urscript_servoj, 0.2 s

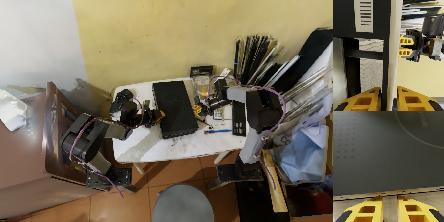R joints 8 111 62 -36 -56 -84, 310 -126 65, -8 83 -55, 100 9 -1, 10. L joints -26 94 25 45 43 -74, 270 50 105, 29 -91 -30, 12 -28 95, 13. Camera -141 40 915, 48 -1 -88, -4 -100 0
servoj([0.1432, 1.9415, 1.0809, -0.6364, -0.9821, -1.4723]) # right
rq_move(227) # right
servoj([-0.4612, 1.6435, 0.4303, 0.7797, 0.7483, -1.2911]) # left
rq_move(220) # left

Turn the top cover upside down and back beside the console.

servoj([0.1480, 1.9517, 1.0840, -0.6326, -0.9859, -1.4644]) # right
servoj([-0.4718, 1.6853, 0.4450, 0.9120, 0.7212, -1.3351]) # left
rq_move(228) # left
